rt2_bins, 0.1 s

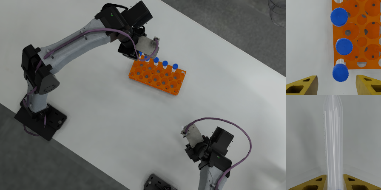R 229 -282 46, 6 15 -99, 91 -41 -1, 15. L 411 96 136, 9 -32 -94, -98 -20 -2, 40. Camera 211 -50 971, 8 5 -100, 55 -84 0

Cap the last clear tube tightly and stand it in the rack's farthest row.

0 128 128 128 128 128 128 239 128 126 138 127 125 126 146
